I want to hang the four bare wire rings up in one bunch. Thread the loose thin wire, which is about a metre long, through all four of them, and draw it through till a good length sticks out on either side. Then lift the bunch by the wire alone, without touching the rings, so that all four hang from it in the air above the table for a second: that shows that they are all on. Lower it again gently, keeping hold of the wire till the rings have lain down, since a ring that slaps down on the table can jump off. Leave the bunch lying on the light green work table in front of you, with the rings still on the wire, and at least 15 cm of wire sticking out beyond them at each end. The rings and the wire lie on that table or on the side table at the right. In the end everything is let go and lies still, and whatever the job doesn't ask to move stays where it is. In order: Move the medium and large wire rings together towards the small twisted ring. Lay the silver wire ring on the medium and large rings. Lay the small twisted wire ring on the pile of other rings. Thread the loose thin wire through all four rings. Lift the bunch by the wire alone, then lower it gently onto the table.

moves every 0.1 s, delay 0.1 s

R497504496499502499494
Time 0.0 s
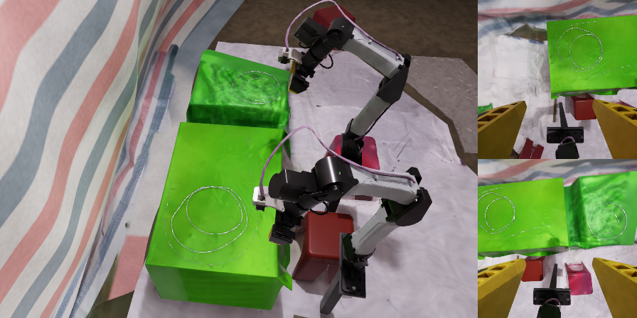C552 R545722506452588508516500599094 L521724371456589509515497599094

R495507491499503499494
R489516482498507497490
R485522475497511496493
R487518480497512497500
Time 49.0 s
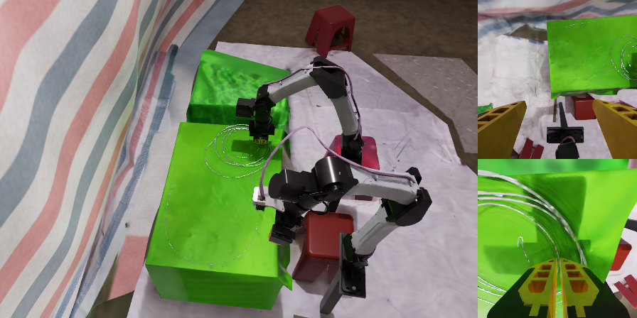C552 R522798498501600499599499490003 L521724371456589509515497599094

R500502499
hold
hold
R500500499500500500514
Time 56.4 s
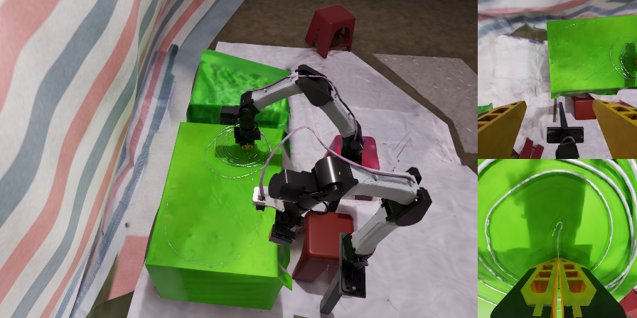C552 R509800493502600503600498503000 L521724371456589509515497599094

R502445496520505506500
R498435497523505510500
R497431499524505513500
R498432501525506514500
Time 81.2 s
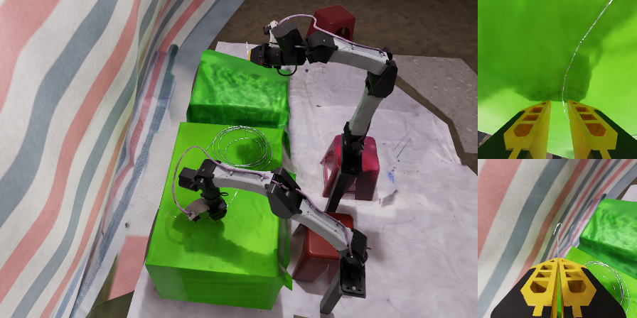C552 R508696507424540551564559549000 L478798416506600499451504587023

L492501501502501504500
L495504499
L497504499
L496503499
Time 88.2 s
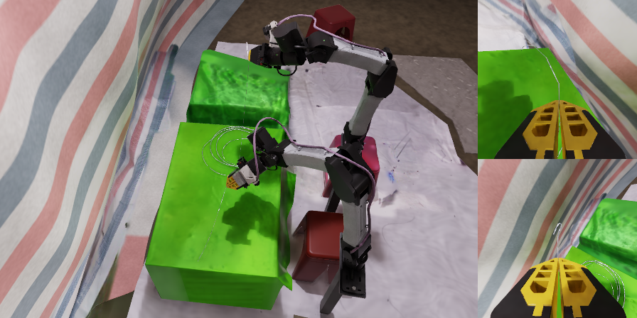C552 R508696507424541551564559548000 L489762423418547468444443560000

R507494525500501503500 L499471491499506510500
R508490528500500505500 L497461489499507513500
R508484529499499507500 L496453487500508515500
R508483529498497507500 L493449483501508516500
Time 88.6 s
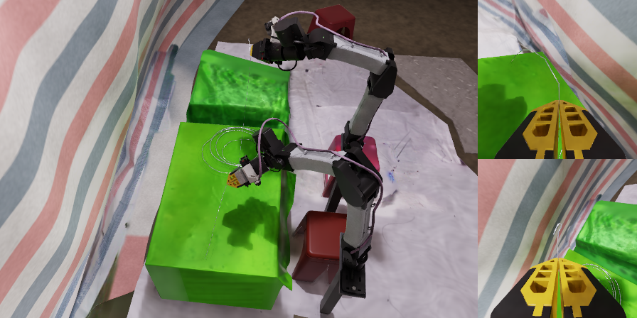C552 R511697517426541553566561544000 L489754422412539474454439564000

R505484519499496506500 L493460485501506512500
R503485516499496506500 L492461486502507511500
R503482515498495508500 L492462486503509510500
R503480517498496508500 L494465485503509510500
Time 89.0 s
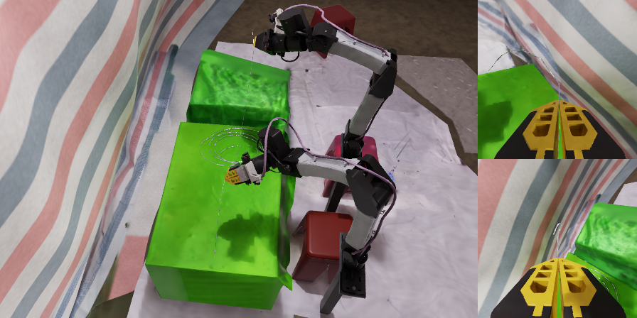C552 R513696525425541552564564542000 L488743417407530477462434565000

R505477518497497509500 L493460481504509510500
R503474514496495510500 L493458481505510510500
R502474512496495510500 L493461481506510508500
R501476510495495510500 L494463479506510507500
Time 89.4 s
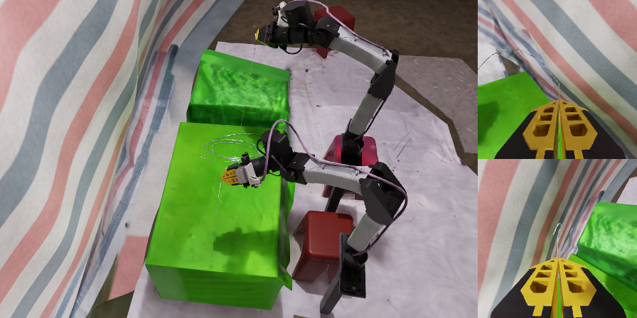C552 R515692532422539549559570539000 L485730408404522482472428563000

R499480507493495509500 L494464480507511506500
R497482505493496509500 L494467482507510505500
R497483504492496508500 L493465480507510504500
R497485503492496507500 L493461480508510504500
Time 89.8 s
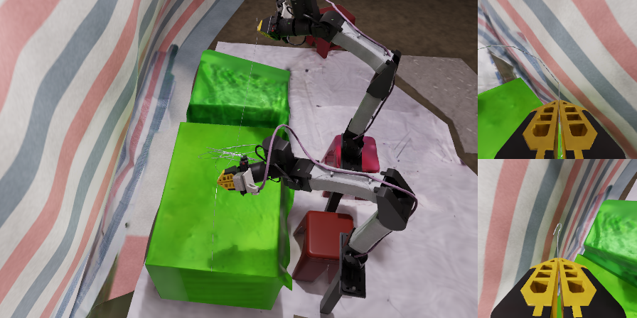C552 R516688534417535544552577536000 L483722400403520488476423559000

R497486502493497506500 L494463482508509503500
R497486501492497506500 L495462481509509503500
R498486500492497506500 L495463481510510503500
R498488501493498506500 L497470485508509503500
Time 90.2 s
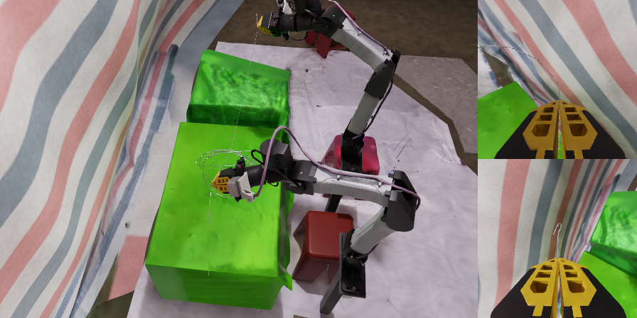C552 R516684534414534539547583531000 L480712391402521493479419555000

R498489501494499505500 L498471486508508503500
R498489500495499504500 L499472490507508503500
R498488501496500504500 L499473490507507503500
R499488502497500504500 L499473489506506504500
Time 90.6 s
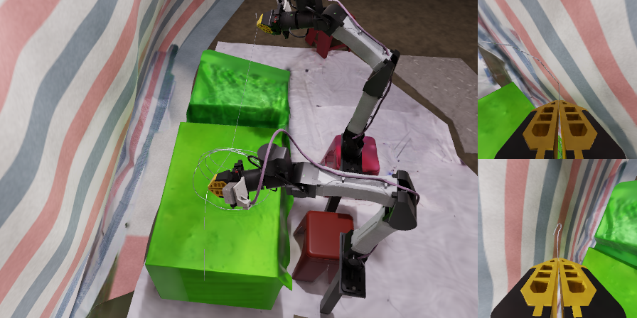C552 R515683533412533535543586527000 L478706386402522497480416550000

R499490502497501503500 L498478492505505504500
R498491502497501503500 L498480493505505503500
R498493503498501502500 L498482495504504504500
R498494503 L497484495504504504500
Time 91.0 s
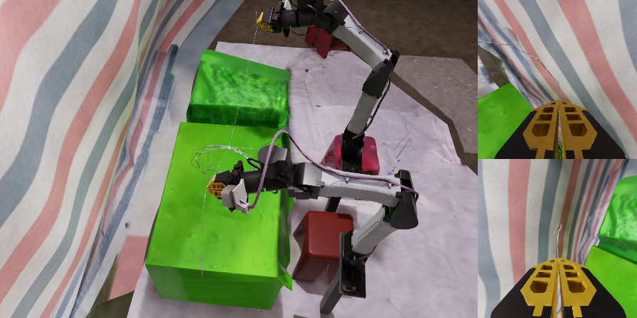C552 R515681533412533534542588524000 L478702383402521500481414548000

R498493502499501502500 L497487496503503503500
R498493502 L496487495503503503500
R498493502 L496486495503503504500
R498492502500500502500 L496487495503503504500
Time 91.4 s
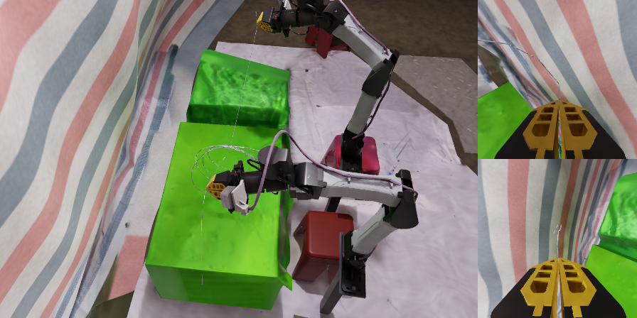C552 R515681533412533534542588522000 L478700381402522502482413546000

R498492501 L496487495502503504500
R498492502 L496488497502502504500
R498495502 L496488498502502504500
R499497502 L496490499502502504500
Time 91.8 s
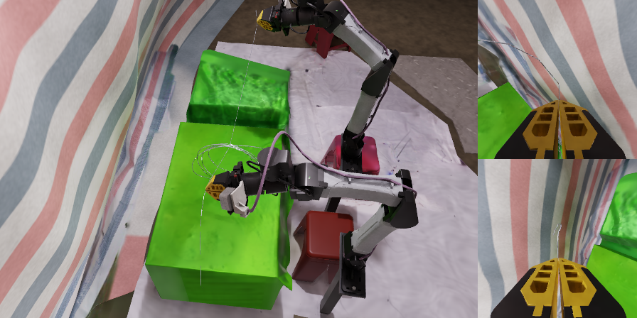C552 R515679533411532534540589522000 L478699380403522503482413545000

R499498502 L496491499501502504500
R499498502 L496491498501501504500
R499498502 L496490498501501504500
R499498502 L497490498501501504500
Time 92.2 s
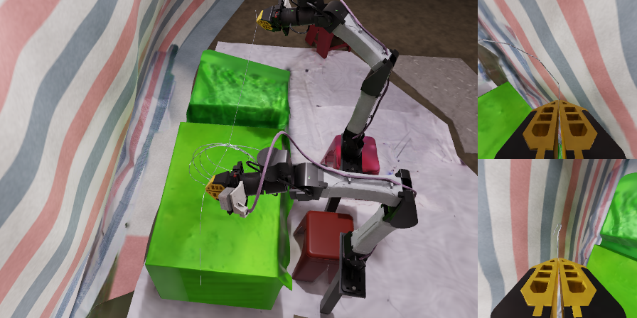C552 R515679533411532534540589522000 L478700380403523504481413545000

R500498502 L498490499501501504500
L499492500501501504500
L499494501
L500496500
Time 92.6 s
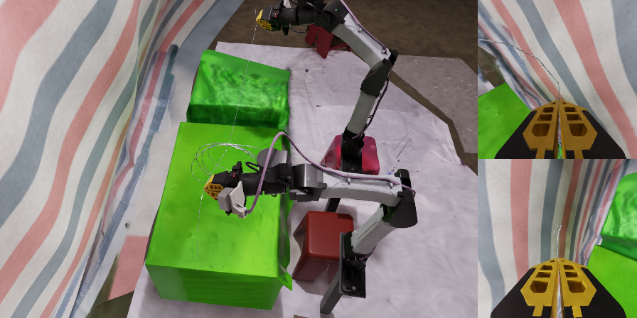C552 R515679533411532534540589522000 L477698380402519505485412545000

hold
hold
hold
hold
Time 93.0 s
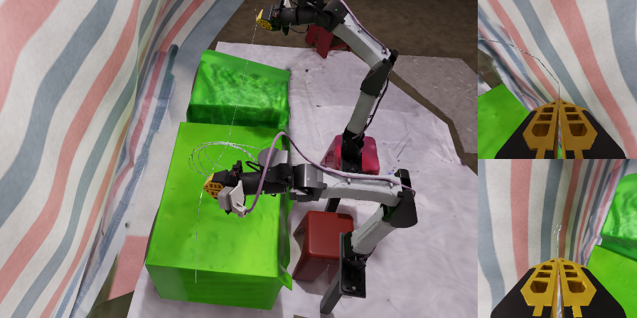C552 R515679533411532534540589522000 L477697380402518505486411544000

hold
hold
hold
hold
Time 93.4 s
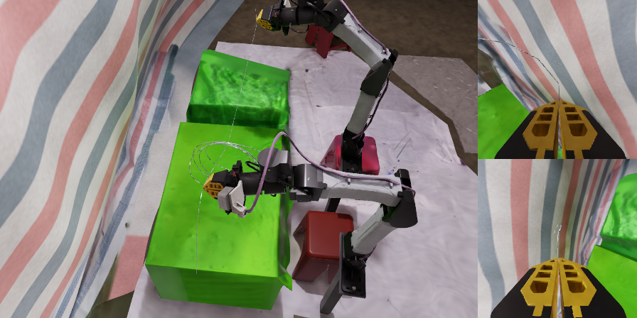C552 R515679533411532534540589522000 L477697380402518505486411544000

hold
hold
hold
hold
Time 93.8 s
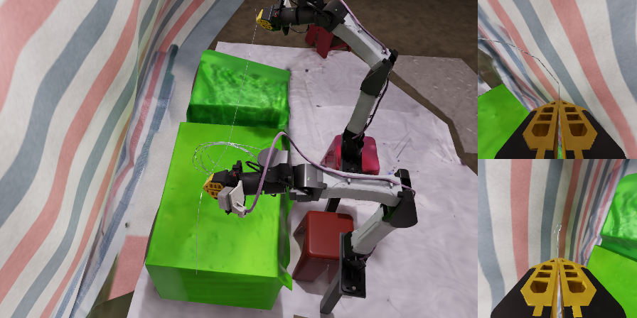C552 R515679533411532534540589522000 L477697380402518505486411544000

hold
hold
hold
hold
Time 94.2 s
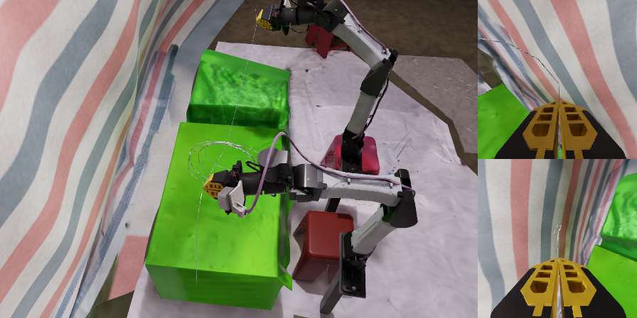C552 R515679533411532534540589522000 L477697380402519505486411544000

hold
hold
hold
hold
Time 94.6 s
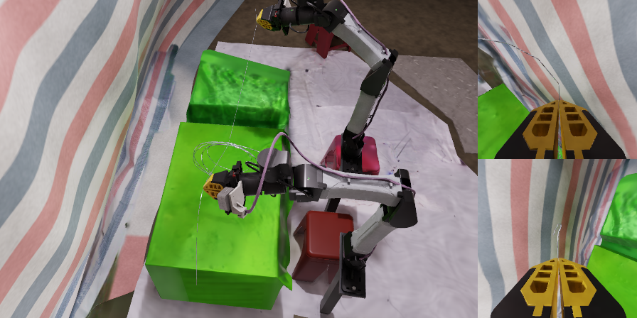C552 R515679533411532534540589522000 L477697380402519505485412544000

hold
hold
hold
hold
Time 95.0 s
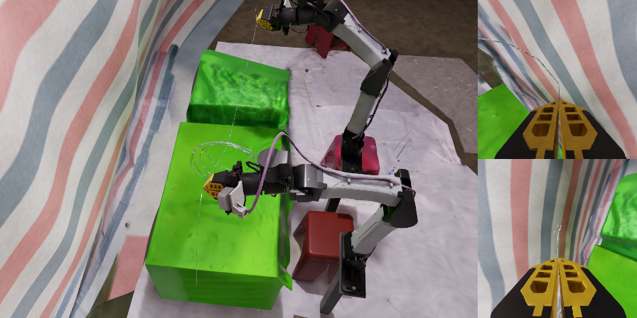C552 R515679533411532534540589522000 L477697380402519505486411544000

hold
hold
hold
hold
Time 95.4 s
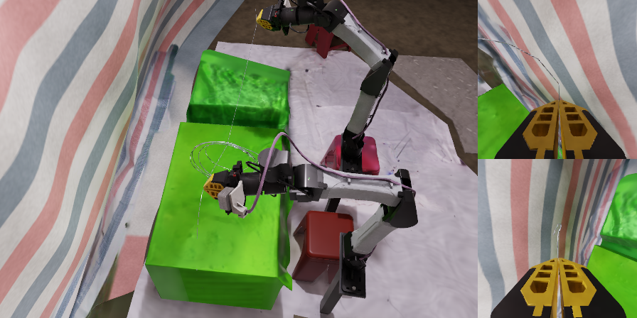C552 R515679533411532534540589522000 L477697380402518505486411544000

hold
hold
hold
hold
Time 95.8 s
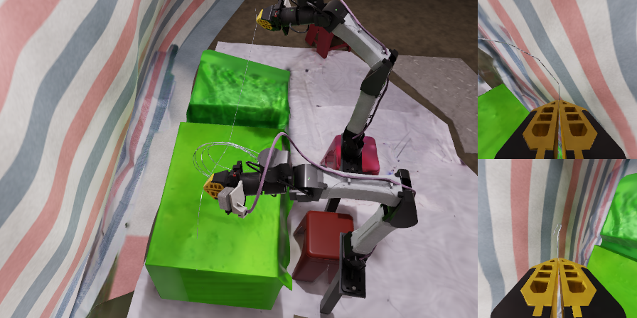C552 R515679533411532534540589522000 L477697380402518505486411544000

hold
hold
hold
hold
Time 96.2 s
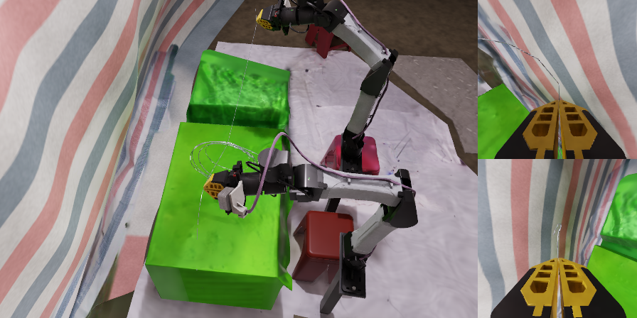C552 R515679533411531534540589522000 L477697380402519505486411544000

hold
hold
hold
hold
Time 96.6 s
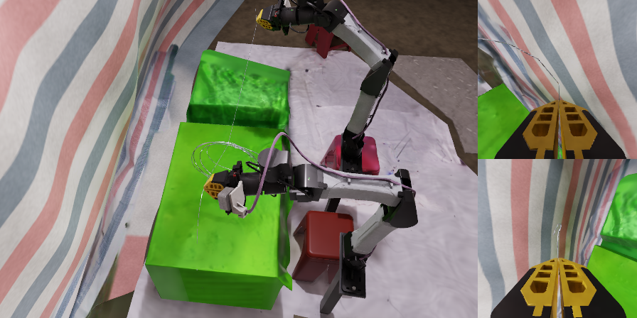C552 R515679533411531534540589522000 L477697380402519505485412544000

hold
hold
hold
hold
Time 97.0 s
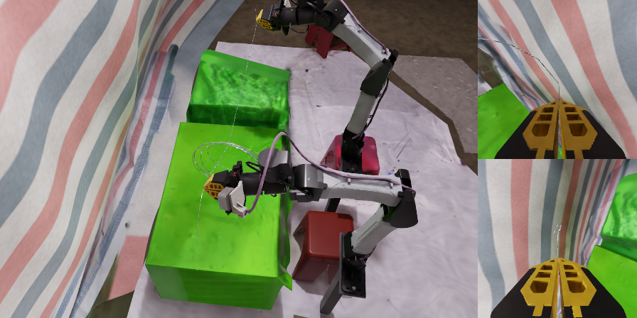C552 R515679533411531534540589522000 L477697380402519505485412544000

hold
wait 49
R500503501499500500500 L500502501
R500505502 L500504503
R500512506498500500500 L500510505500499499500
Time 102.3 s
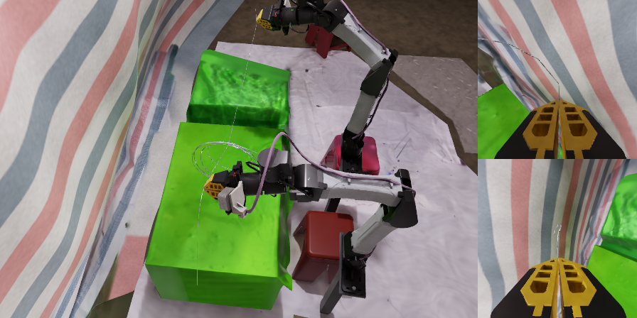C552 R515679533411531534540589523000 L477698380402519505485412544000

R501520509497501499500 L500513508501499499500
R502528514496501498500 L501516514501499499500
R503529516496500499500 L502517520
R503526520498500499500 L503518528500499500500
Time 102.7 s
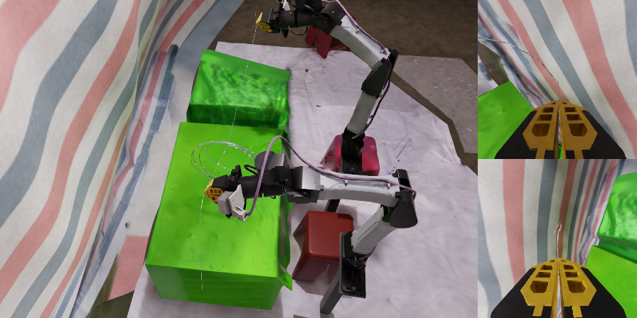C552 R515687538413535534543588519000 L477706382403525503479413545000

R503523522499500499500 L504517532499497500500
R501513514 L503506523499497502500
R500513516502499499500 L502507523498495502500
R498517518502499497500 L501511524496494501500
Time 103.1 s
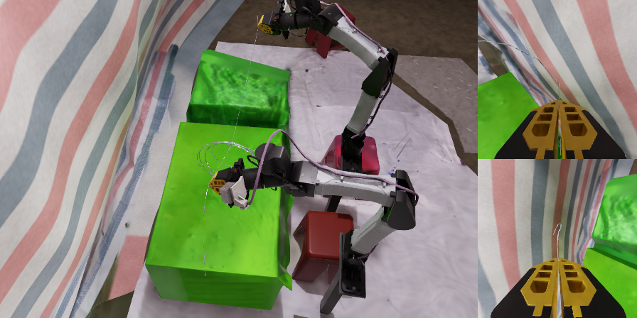C552 R517691544413535536543588518000 L479712392404527503478415547000

R498521521501499495500 L501514527496494500500
R497529525500500493500 L500522533496495497500
R496534526499500492500 L499529532495494496500
R497534526499500492500 L499531532495493495500
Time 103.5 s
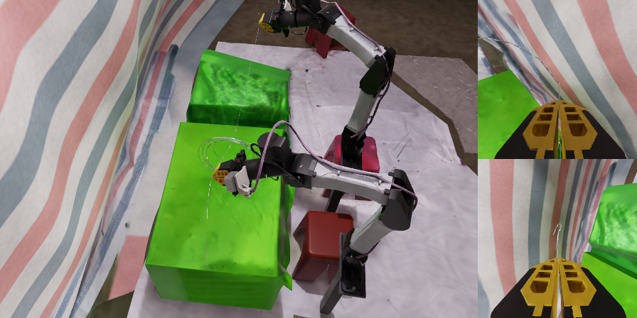C552 R518695552415537538547586519000 L481716402404528498475417551000

R498537526499500492500 L500534531495493494500
R498541527498500491500 L501536531496493494500
R498545527497500491500 L501536530497492494500
R498551527496500490500 L501536528498493493500
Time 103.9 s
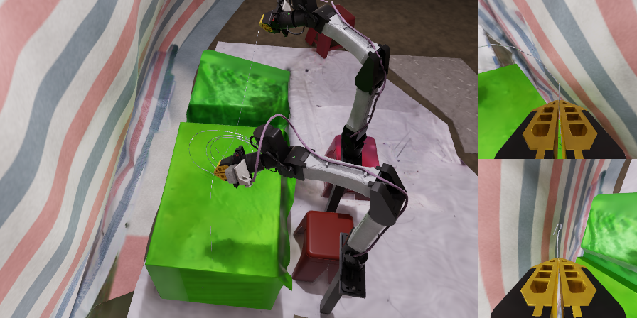C552 R519702562419542542552583518000 L481726412406533491468422553000

R498555525495500489500 L502537528498493492500
R498556523494500489500 L502536526499494492500
R498544515495499492500 L502525518499495494500
R499544514494499492500 L502527515499495493500
